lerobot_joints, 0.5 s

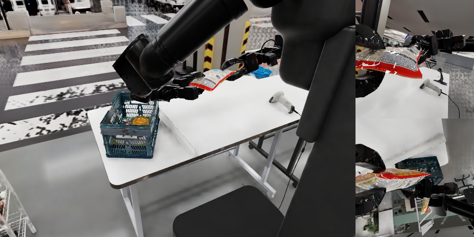R joints -16 -38 21 -80 45 -60 20, 412 -76 266, 24 91 -35, 30 27 91, 35. L joints -37 39 -61 -60 -53 -53 30, 426 38 239, 26 -96 -8, -26 1 -97, 46. Camera -361 584 660, 74 -39 -55, -47 -88 1
{"right_j1.pos": -15.8, "right_j2.pos": -37.5, "right_j3.pos": 21.5, "right_j4.pos": -79.8, "right_j5.pos": 44.9, "right_j6.pos": -60.3, "right_j7.pos": 19.9, "right_grip.pos": 38, "left_j1.pos": -37.2, "left_j2.pos": 39.0, "left_j3.pos": -61.3, "left_j4.pos": -59.7, "left_j5.pos": -52.6, "left_j6.pos": -52.6, "left_j7.pos": 29.9, "left_grip.pos": 49}

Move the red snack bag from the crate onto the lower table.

{"right_j1.pos": -15.8, "right_j2.pos": -37.6, "right_j3.pos": 21.5, "right_j4.pos": -80.0, "right_j5.pos": 44.7, "right_j6.pos": -60.2, "right_j7.pos": 20.1, "right_grip.pos": 34, "left_j1.pos": -37.2, "left_j2.pos": 39.1, "left_j3.pos": -61.2, "left_j4.pos": -59.7, "left_j5.pos": -52.7, "left_j6.pos": -52.7, "left_j7.pos": 30.0, "left_grip.pos": 81}
